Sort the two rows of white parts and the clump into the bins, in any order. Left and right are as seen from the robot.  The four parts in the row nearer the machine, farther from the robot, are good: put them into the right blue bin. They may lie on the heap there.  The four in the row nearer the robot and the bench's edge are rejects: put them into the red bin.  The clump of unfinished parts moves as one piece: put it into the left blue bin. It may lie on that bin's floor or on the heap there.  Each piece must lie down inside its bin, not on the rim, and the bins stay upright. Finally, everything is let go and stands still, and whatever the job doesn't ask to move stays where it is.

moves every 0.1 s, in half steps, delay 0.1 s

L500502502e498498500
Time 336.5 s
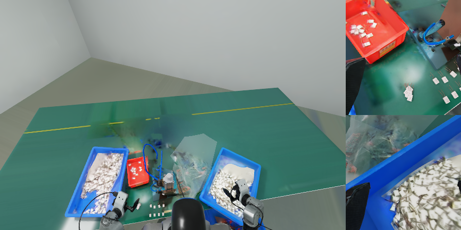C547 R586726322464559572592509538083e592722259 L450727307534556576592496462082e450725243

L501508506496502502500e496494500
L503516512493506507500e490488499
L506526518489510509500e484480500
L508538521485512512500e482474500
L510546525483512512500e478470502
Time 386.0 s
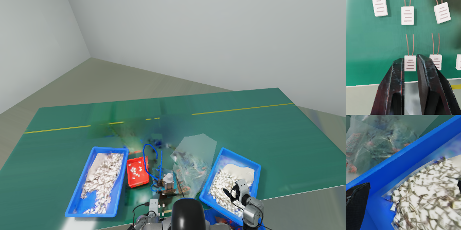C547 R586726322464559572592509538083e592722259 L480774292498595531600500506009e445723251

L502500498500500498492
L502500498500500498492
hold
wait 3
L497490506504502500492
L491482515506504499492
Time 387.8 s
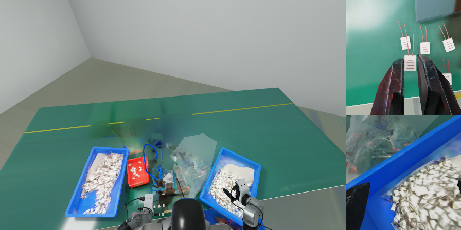C547 R586726322464559572592509538083e592722259 L473765300502591541600498500009e439712252

L483478532512498499492
L481478532512498499492
L481478532512498499492e493476507
L481478532510498499492e493476507
L481478536512496499492
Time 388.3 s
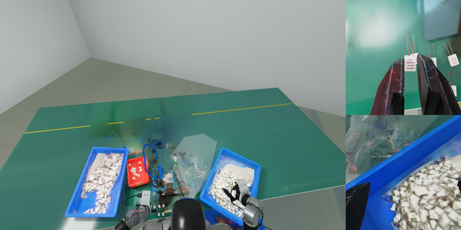C547 R586726322464559572592509538083e592722259 L469762305502589546600498500009e438708252

L481478534512496499492
L479478534512496501492
L479478532512498501492
L479480532512496501492
L477480534512496501492
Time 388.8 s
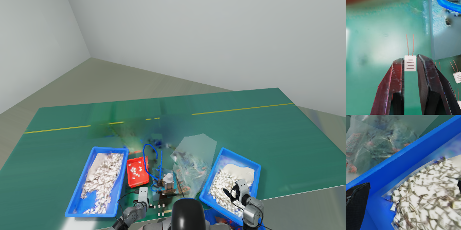C547 R586726322464559572592509538083e592722259 L465758310502586551600497502009e437705253

L477480536512496503492
L476478539512498503492
L477478536510498503492
L475478537510498503492
L478480538510496501492
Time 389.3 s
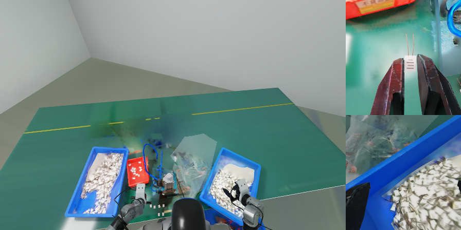C547 R586726322464559572592509538083e592722259 L461756316500583555600498503009e437704254

L478482538510496501492
L478482538510498501492
L479484534508498501492
L477484536508498503492
L480484538506498503492
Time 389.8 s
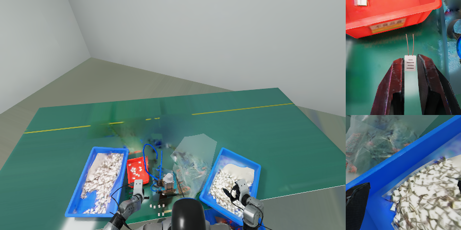C547 R586726322464559572592509538083e592722259 L457754322500581559600497505009e437703257

L478486538506498501492
L480488538
L479490536
L482488538
L481492536e503516526
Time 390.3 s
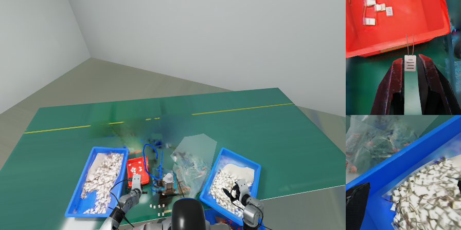C547 R586726322464559572592509538083e592722259 L454753329499580560600498505009e436703262

L482492538500498500492e503522530
L482494538
L479496536496498502492
L481500534
L483502536496498502492
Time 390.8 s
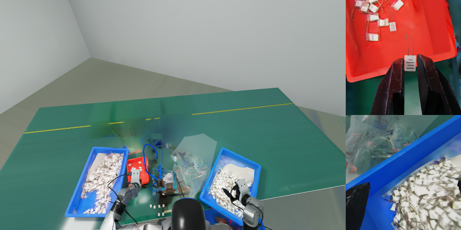C547 R586726322464559572592509538083e592722259 L452753336500581559600497504009e437706269

L483506534496498502492
L485504536496498502492
L483506534496496502492e516524537
L485506536496496500492e516524537
L489508533496496500492
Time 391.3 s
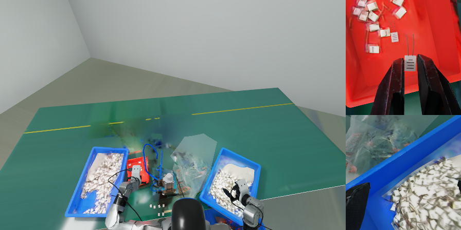C547 R586726322464559572592509538083e592722259 L451757342500584554600497504009e439709277

L483500536498496504492
L488500525
L490500523500496502492
L494500525
L497498530502496500492
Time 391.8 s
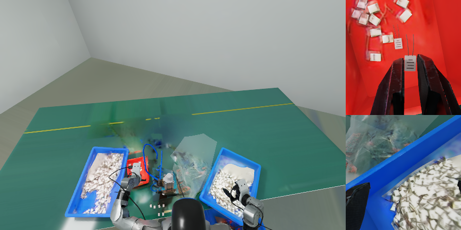C547 R586726322464559572592509538083e592722259 L449761346499587549600499506009e442712283

L495498529
L494494525502496500492
L496494520
L498494522502496502492
L500494524
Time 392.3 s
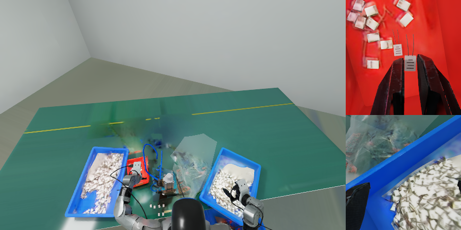C547 R586726322464559572592509538083e592722259 L449764349498588547600499507009e445713287

L500492524
L498492520504498500492
L500490522
L500488524506498499492
L500488524506496499492
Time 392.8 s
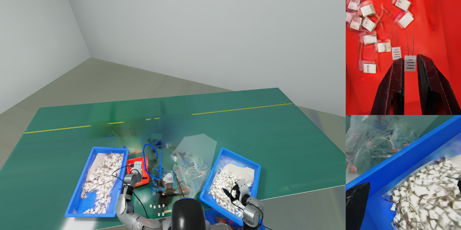C547 R586726322464559572592509538083e592722259 L449766350497589545600499508009e446714289

L500486524506496499492
L500486522506498499492
L500486522506498501492
L502488522506498499492
L502488522506498499492
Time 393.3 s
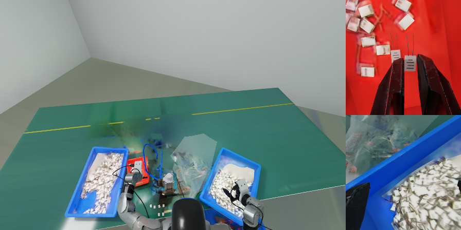C547 R586726322464559572592509538083e592722259 L450768351496590543600500509009e448714290

L500486522506498499492
L502486524506498499492
L502488524506498499492
L502488522506498499492
L500484520506498501492
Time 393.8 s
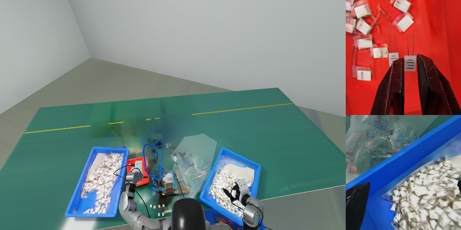C547 R586726322464559572592509538083e592722259 L450770351496591542599500511009e449715292

L500480520508500501492
L502480520508500499492
L500480520508500499492
L500480518508500499492
L500478520508500501492
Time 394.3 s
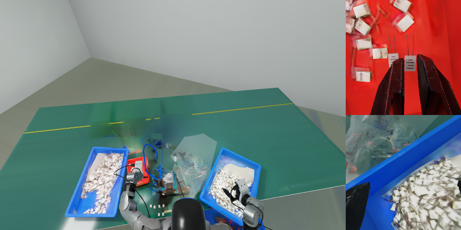C547 R586726322464559572592509538083e592722259 L450770351496591542599500511009e449715292

L500478520508500501492
L500478520508500501492
L502478520508500499492
L502478520508500499492
L502478520508498499492
L502478520508498499492
L502478520508500499492
L502478520508500499492
L504478520508500499492
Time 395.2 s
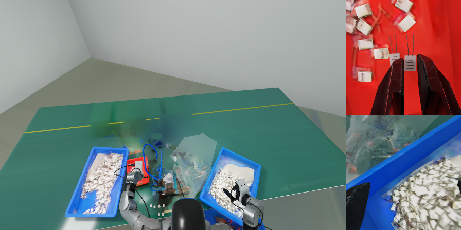C547 R586726322464559572592509538083e592722259 L449770352495591542599501511009e449715292

L502478520508500499492
L502478520508500499492
L502478520508500499514
L502478520508500499511
L502478520508500499508
L502478520508498499500
L502478520508498499500
L502478520508500499500
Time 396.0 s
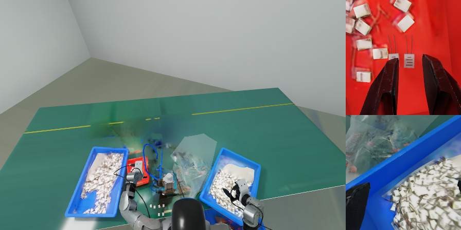C547 R586726322464559572592509538083e592722259 L450770352495591542599500511019e449715292

L501468514510500499500
L499456508512500499500
L500450504512500497500
L504448504512502495500
L506448501512502497500
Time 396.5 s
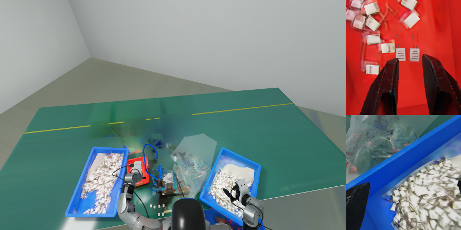C547 R586726322464559572592509538083e592722259 L448767350495590543599501511019e447714289

L506450499514502497500
L508450497514502497500
L508450497514502497500
L506448497516502496500
L508452495516502496500
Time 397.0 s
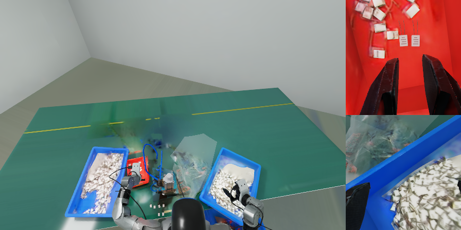C547 R586726322464559572592509538083e592722259 L448762345496589546600500509019e443713284

L510454495516502496500
L512452497518502496500
L512454495518500498500
L511456493518500498500e495508468
L513458493518500498500e497512470
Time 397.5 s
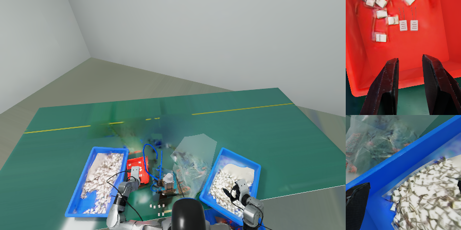C547 R586726322464559572592509538083e592722259 L449758339497587549600499508019e440711276

L511460491518502498500
L509460491518502500500
L511464493518500500500
L513466493516500500500
L515468490516500500500
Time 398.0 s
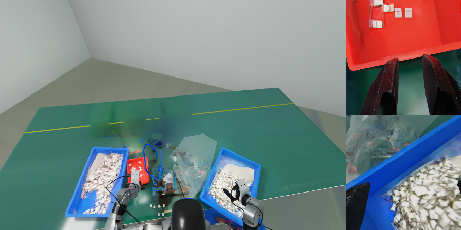C547 R586726322464559572592509538083e592722259 L451756332497584554600499507019e439713268

L515472488514502499500e505518473
L515476488512502499500e508520477
L513478489510502501500
L511482485508502503500
L517486484508502501500
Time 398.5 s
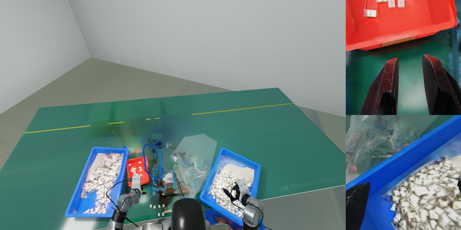C547 R586726322464559572592509538083e592722259 L454755326498583556600498506019e440716261

L517486486508502499500
L517488486506502499500
L517490486
L517494484504502500500
L517496484502502498500
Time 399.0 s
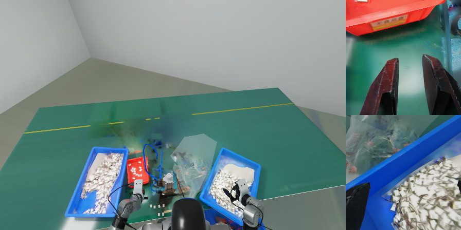C547 R586726322464559572592509538083e592722259 L458756320499583556600498504019e441717256

L517496486
L519498484500502498500
L521500484
L521502484498502500500
L521504484498504498500e497490492
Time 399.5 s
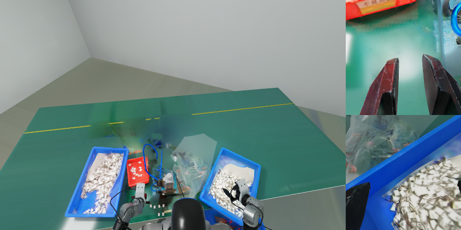C547 R586726322464559572592509538083e592722259 L461757315501584554600498502019e442718253

L520506482496504498500e495488492
L522506482498504498500
L523506486498502498500
L521508484498502498500
L520508482496502500500
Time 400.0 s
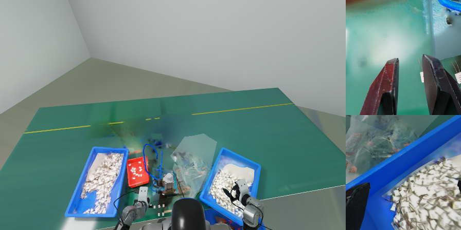C547 R586726322464559572592509538083e592722259 L466760310503587549600497500019e442717251

L520508482496502500500e498496496
L520508482496502500500e498494498
L522508480496502498500
L522508482496502498500
L522508482496502500500
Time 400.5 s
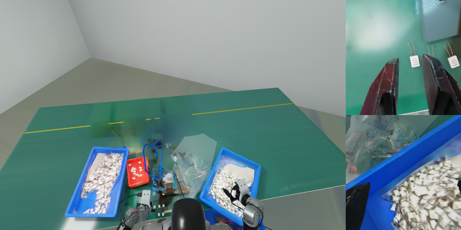C547 R586726322464559572592509538083e592722259 L470763305504589545600496498019e442717250

L522508482496502500500
L524508482496502500500
L524508482496502500500
L524506482496502500500e499502506
L523506484496502500500e499500508
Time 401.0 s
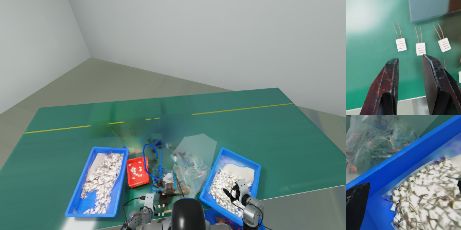C547 R586726322464559572592509538083e592722259 L475766300504592540600497497019e443719250

L523504484496502500500
L521502488
L519502488498500500500
L517502490498500500500
L517500490
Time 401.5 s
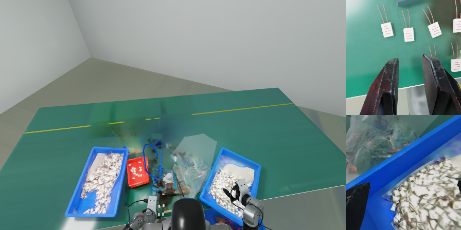C547 R586726322464559572592509538083e592722259 L478768296504593536600498496019e444720251

L517500490498500500500
L515500492e499502510
L515500492498502500500e497500512
L513498493
L516496494
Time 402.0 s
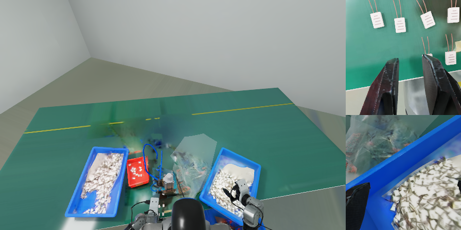C547 R586726322464559572592509538083e592722259 L481769294502594534600499496019e444722252

L514496495500500498500
L514496497500500500500
L512496497
L514498495498500498500e497500512
L513498493e493496515
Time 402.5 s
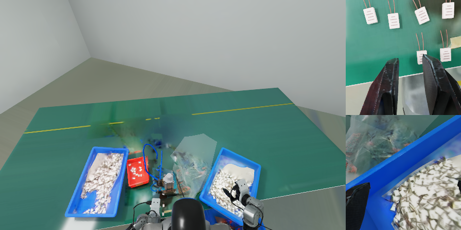C547 R586726322464559572592509538083e592722259 L482769293501595533600500496019e445723252

L514496495
L513496493500498498500
L512496497
L512496497500500500500
L512496497e499502514
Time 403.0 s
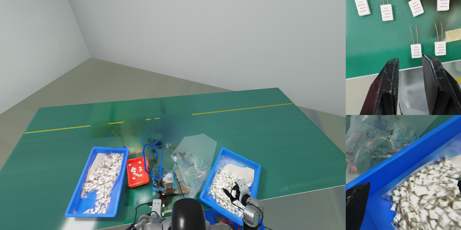C547 R586726322464559572592509538083e592722259 L484769291501595531600500497019e445723253

L512496495e497500514
L510496495
L508496499
L504496502
L504496504
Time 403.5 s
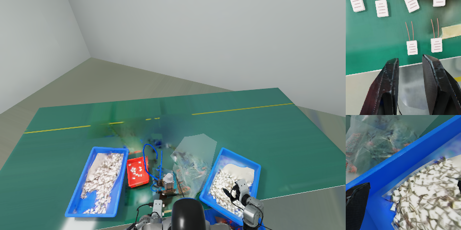C547 R586726322464559572592509538083e592722259 L485769290501595530600500497019e445723255

L504496504
L504496504
L504496502
L504496502
L504496502
L504496502
L504496502
L504496502
L504496502
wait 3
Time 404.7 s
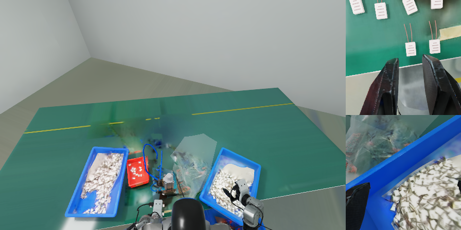C547 R586726322464559572592509538083e592722259 L485769290501595531600500497019e445724255

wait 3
L500504502
L500508504
L501510506
L499512506
L499512506
L497510506e495496515
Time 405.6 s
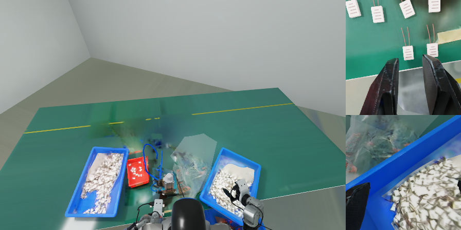C547 R586726322464559572592509538083e592722259 L486770291502595531600499497019e445724256

L497510506e495496515
L496510504
L498510502
L498510504
L498510502
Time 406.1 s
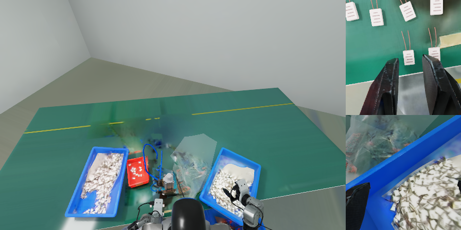C547 R586726322464559572592509538083e592722259 L486771292502595531600499496019e445724257

L496512502
L496512500
L496512500
L498508500
L498506500
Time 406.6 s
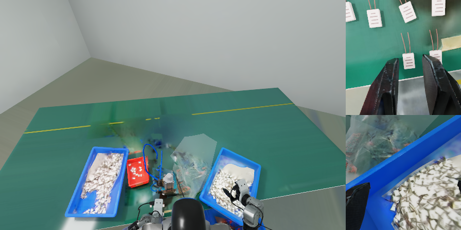C547 R586726322464559572592509538083e592722259 L486773293502595531600499497019e445725257

L498504500
L496504500
L496502500
L496502500
L496502500
L496502500
L496502500
L496502500
L496502500
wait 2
